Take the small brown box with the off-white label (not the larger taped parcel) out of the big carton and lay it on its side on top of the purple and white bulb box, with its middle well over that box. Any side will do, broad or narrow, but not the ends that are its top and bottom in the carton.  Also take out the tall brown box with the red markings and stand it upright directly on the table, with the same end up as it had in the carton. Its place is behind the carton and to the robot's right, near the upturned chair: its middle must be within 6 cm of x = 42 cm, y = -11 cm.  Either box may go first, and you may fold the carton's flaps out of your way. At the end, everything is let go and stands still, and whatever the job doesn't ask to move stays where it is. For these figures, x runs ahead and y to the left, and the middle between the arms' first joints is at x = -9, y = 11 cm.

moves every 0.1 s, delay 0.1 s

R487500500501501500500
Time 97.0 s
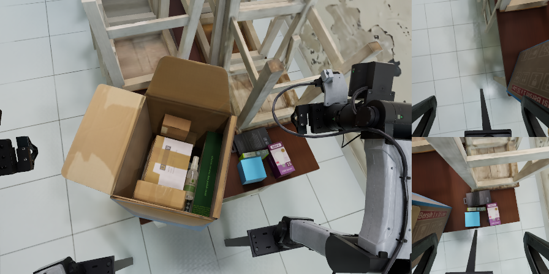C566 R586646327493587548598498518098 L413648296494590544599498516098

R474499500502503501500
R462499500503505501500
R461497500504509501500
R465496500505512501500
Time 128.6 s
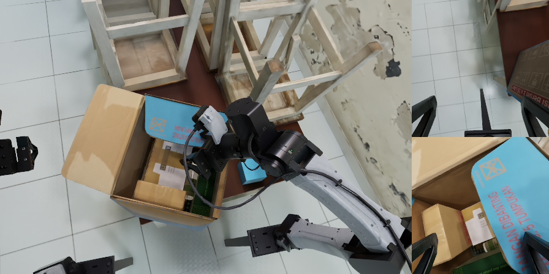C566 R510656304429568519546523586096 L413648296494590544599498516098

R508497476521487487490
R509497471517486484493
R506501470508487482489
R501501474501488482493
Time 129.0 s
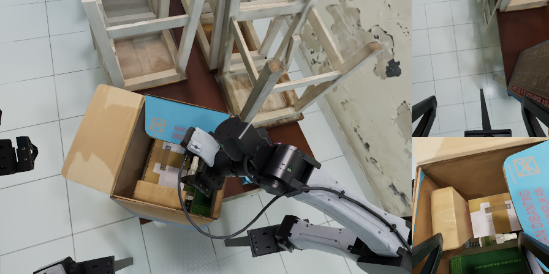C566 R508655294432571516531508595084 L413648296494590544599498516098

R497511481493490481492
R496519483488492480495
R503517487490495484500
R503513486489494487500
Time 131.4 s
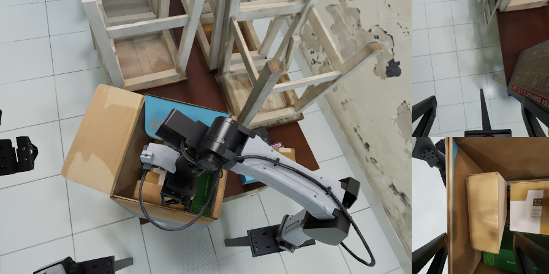C566 R496662282457587475516535593075 L413648296494590544599498516098

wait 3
R499511501501499500500
R499521501501497500500
R498528499501497500500
R495526499501497501500
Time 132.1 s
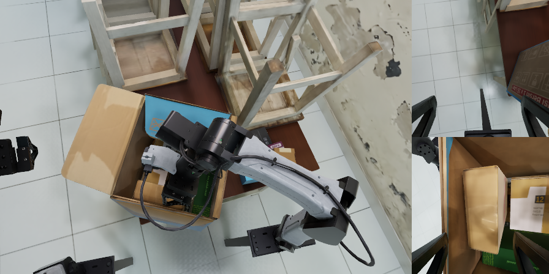C566 R498666281460588473516535592075 L413648296494590544599498516098

R491516497502498504500
R489509493502499505500
R490507489502499505500
R491504485502499504500
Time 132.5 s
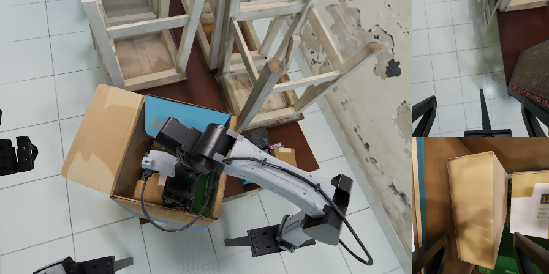C566 R497673281461588473515535592075 L413648296494590544599498516098

R492506488502500504500
R494508490501500504500
R495512491500500504500
R496512492500500504500
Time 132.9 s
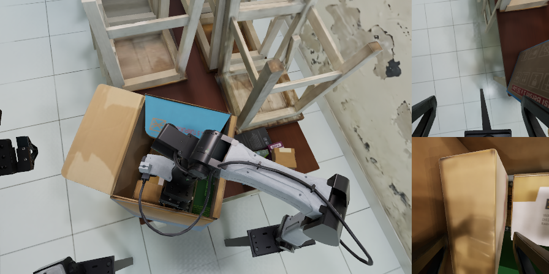C566 R495678280461588474515534593074 L413648296494590544599498516098

R495509493500500504500
R496505495503500504500
R497503497506500503500
R497501497506500503500
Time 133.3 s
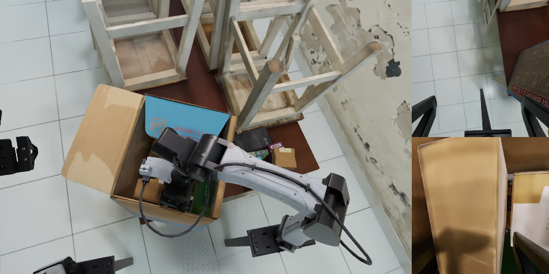C566 R495682281461589475515533593074 L413648296494590544599498516098

R499498499510501502494
R500495501515502501494
R501493505520503500488
R502491508523505499489
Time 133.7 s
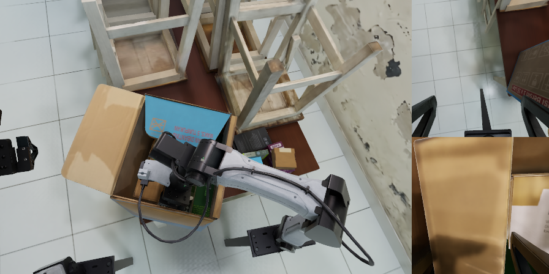C566 R494682281462591483514524596064 L413648296494590544599498516098

R502493506518504500493
R502494506513504501500
R501495503508503502500
R501495501505503502500
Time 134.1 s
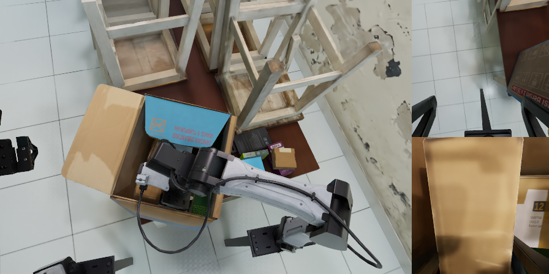C566 R495682282464593494516512598058 L413648296494590544599498516098

R500495500504502502500
R500495500504502503500
R500495499503502503500
R500496499502501502500
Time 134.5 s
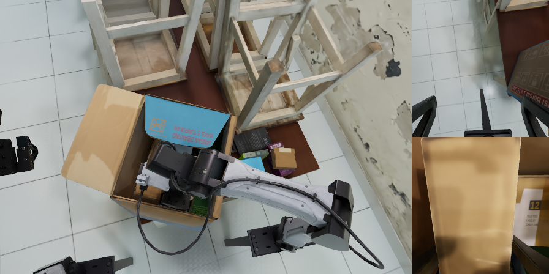C566 R495681283464593498517509598058 L413648296494590544599498516098

R499497499
R499498498
R499498498
R499498498
R499498498
R499498499
R499498499
R499498499
R499498499
R499498499
R499498499
R499498499
R499498499
R499498499
R499498499
R499498499
R499498499
R499499499499500501491
R499499499499500501491
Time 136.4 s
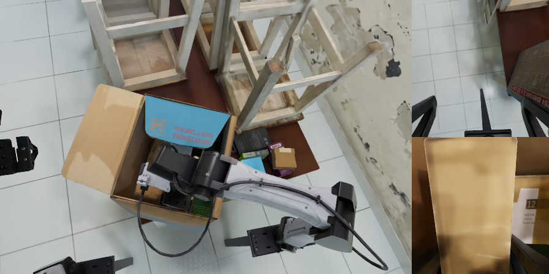C566 R495681282463593499518508598053 L413648296494590544599498516098

R499499501500500501482
R500500502500500500482
R500500502500500500482
R500500502500500500482
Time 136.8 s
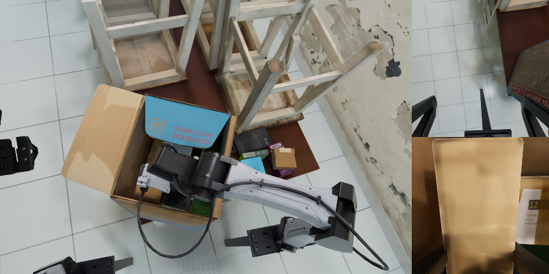C566 R495680282463593499517508598046 L413648296494590544599498516098

R500500502500500500482
R500500502500500500491
R500500502500500500491
R500489498498500501491
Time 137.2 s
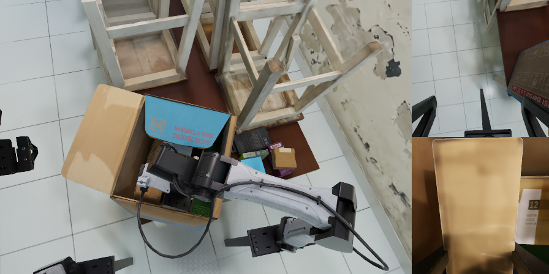C566 R495680282463593499517508598046 L413648296494590544599498516098

R501478494496499501490
R505460490498500502490
R509448488501501504490
R517441486503502506490
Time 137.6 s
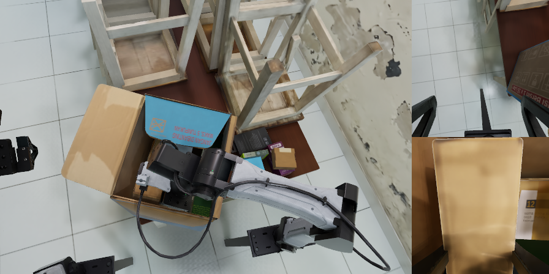C566 R495671281461592498517510598046 L413648296494590544599498516098

R524436484505502507490
R528432486504503510490
R529432489502504513490
R529435498502506514490
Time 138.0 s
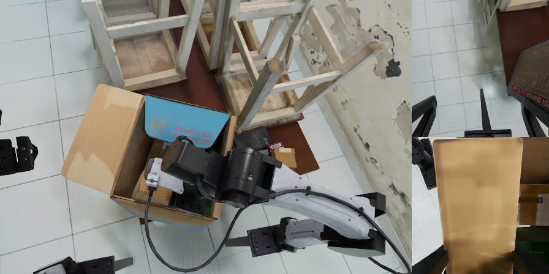C566 R502650277451587504518506598046 L413648296494590544599498516098

R528438505502507515490
R525439515503509516490
R523440523504510517490
R519443526506511518490
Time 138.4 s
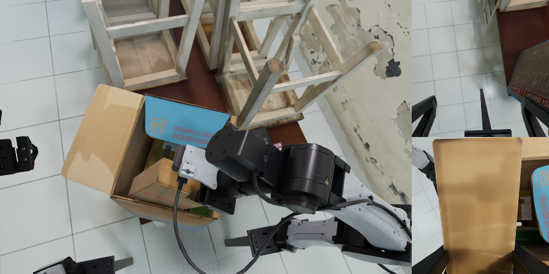C566 R511630279438578510524506597045 L413648296494590544599498516098

R515445526506510518490
R507462517505506513490
R500477510504503509490
R494491505503501504490
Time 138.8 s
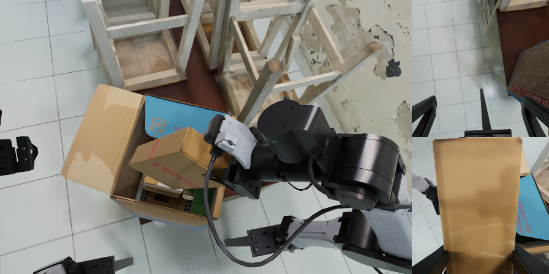C566 R517618285430569519531506595045 L413648296494590544599498516098

R493495505502500503490
R492494506503501504490
R492493507503501504490
R491493507503501504490
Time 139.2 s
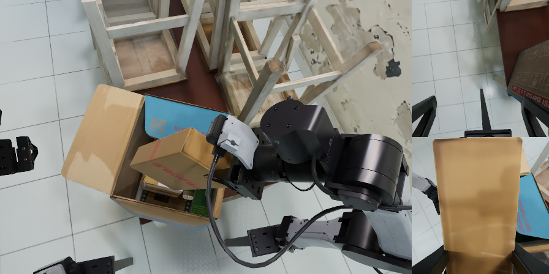C566 R517618284430570518531507595045 L413648296494590544599498516098

R492493507503501504490
R492493506503501504490
R494495506503501503490
R496498504
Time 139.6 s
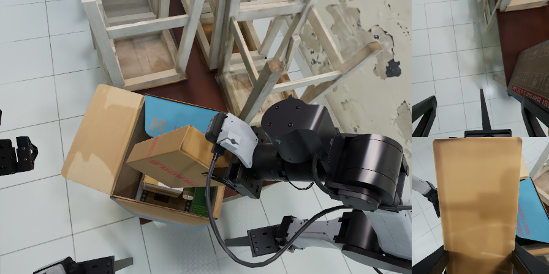C566 R516616285428567519531506595045 L413648296494590544599498516098

R498500503
R499502502
R501503502
R501504502
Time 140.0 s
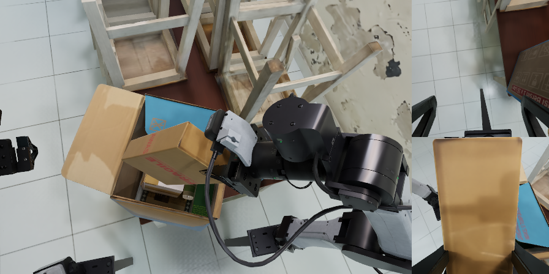C566 R515616285427565520531506595045 L413648296494590544599498516098

R500504502
R500503501
hold
hold
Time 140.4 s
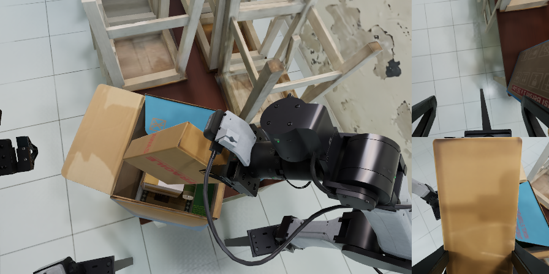C566 R515616286428566520531505595045 L413648296494590544599498516098

hold
R503485510500503504490
R505469520500506509490
R509459537501510512490
R511458544501511513490
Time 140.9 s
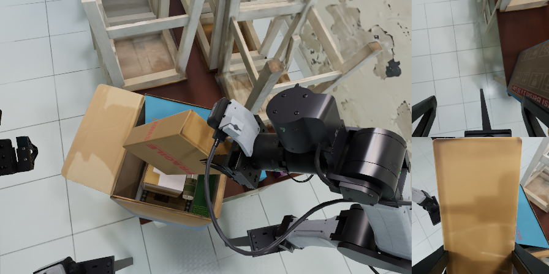C566 R516611292426562527538505593045 L413648296494590544599498516098

R512477541499509508490
R508494536498507503490
R506505532496505500490
R501503518
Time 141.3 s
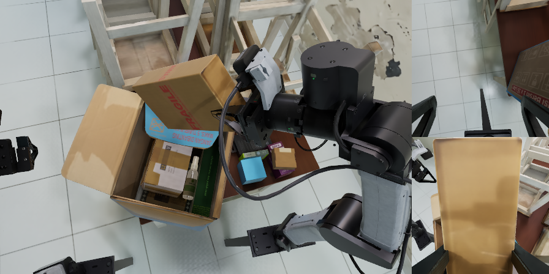C566 R520604311428555542554507584045 L413648296494590544599498516098

R503503520498501501490
R504505522499502500490
R506507531499504500490
R501507525
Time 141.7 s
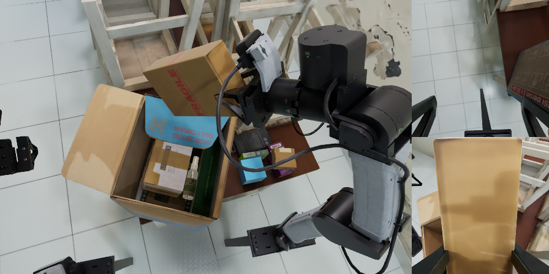C566 R524605319432556547560507579045 L413648296494590544599498516098

R498510527498502499490
R499512529498503499490
R502515536499505498490
R502509527500503500490
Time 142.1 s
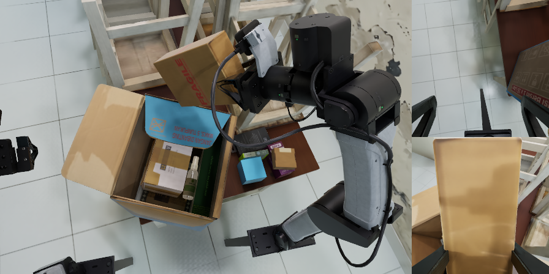C566 R525611329437560549566508575045 L413648296494590544599498516098

R501513527499503498490
R502518529498504497490
R503523535497506496490
R505530536496507495490
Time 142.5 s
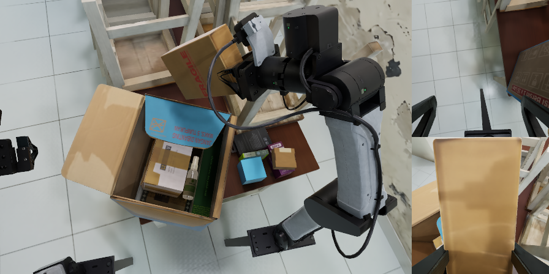C566 R526616337441563551570508571045 L413648296494590544599498516098

R505534535495508494490
R506536533494508494490
R503524524496505496490
R504526523496506496490
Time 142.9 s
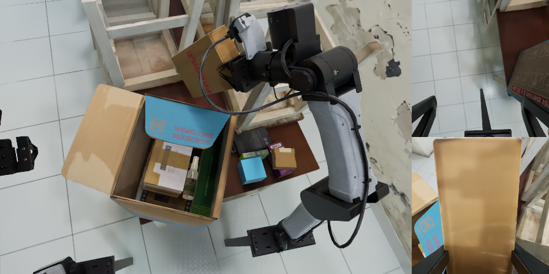C566 R528626347450570551575507565045 L413648296494590544599498516098

R505530522495506496490
R506537524493507495490
R505529519493506496490
R505532520493507496490
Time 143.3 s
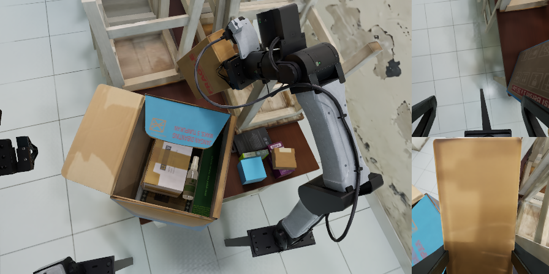C566 R529634352455574549578506562045 L413648296494590544599498516098

R505535519492508496490
R506540520491509495490
R506533516492507496490
R507536515491508496490
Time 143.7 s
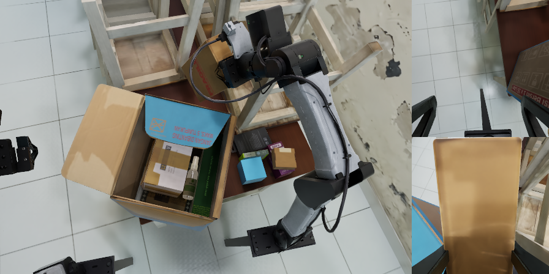C566 R530645358462580547582506557045 L413648296494590544599498516098

R508539514491508496490
R508544515490509495490
R507536512491507496490
R508539512491508495490
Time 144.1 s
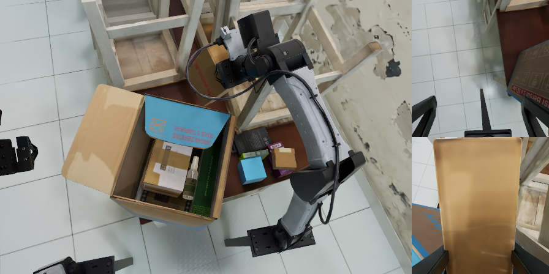C566 R531655362468584543585506552045 L413648296494590544599498516098

R509540511491508495490
R510546512490509494490
R509538509491508495490
R510541508490508495490
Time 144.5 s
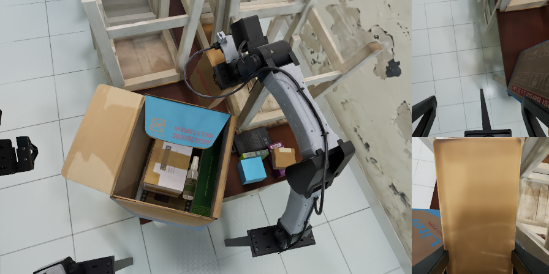C566 R532666366473588540588506547045 L413648296494590544599498516098

R511543507490508495490
R512548508489509494490
R511541505490508495490
R512543503490508494490
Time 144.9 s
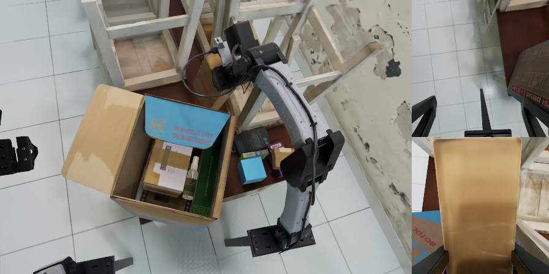C566 R533675369477590537590505542045 L413648296494590544599498516098

R513544502490508494490
R513549504489509494490
R512542502490508494490
R514545500490508494490
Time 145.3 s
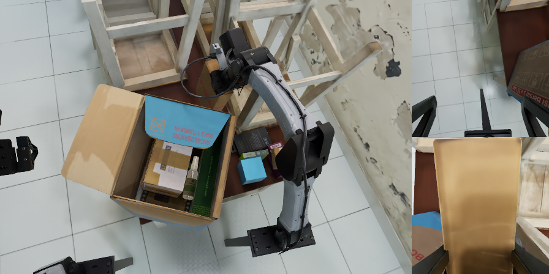C566 R534687373482593533593505537045 L413648296494590544599498516098

R515546497490507494490
R515550499490508494490
R516556499490507494490
R516557497490507494490
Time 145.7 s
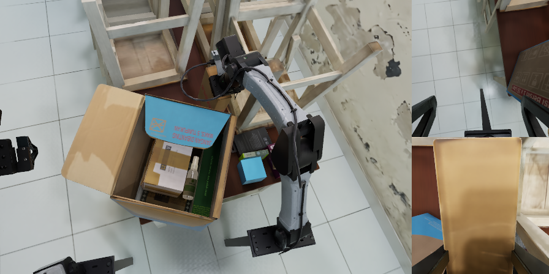C566 R535699375486594530595504532045 L413648296494590544599498516098

R515551494491506495490
R513535494493505496490
R511529493494504497490
R510526493495503497490
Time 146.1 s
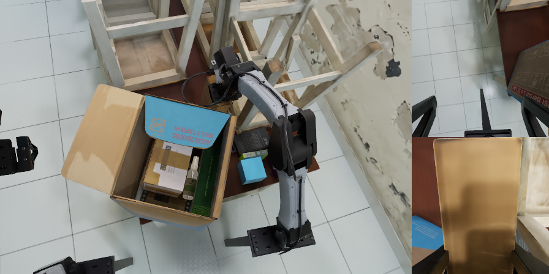C566 R536710376488595528595503530045 L413648296494590544599498516098

R510528491494503496490
R511528489493503496490
R511526489492503496490
R511525488492503496490
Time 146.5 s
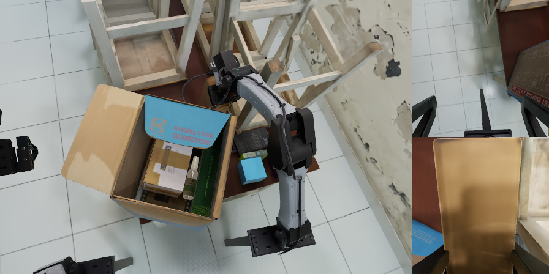C566 R536714376488595529595503530045 L413648296494590544599498516098

R511525488492503496490
R511525487492503496490
R512525487492503496490
R512523486492503496490
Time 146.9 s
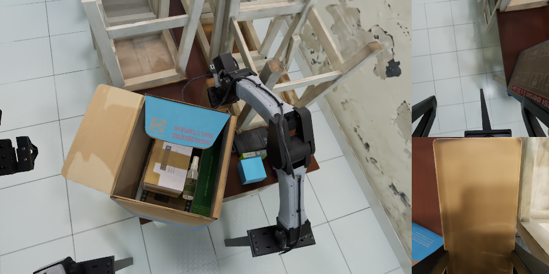C566 R536717377488595530595503530045 L413648296494590544599498516098

R511520486492503496490
R511517487492503496490
R511516487492503496490
R512516487491503496490
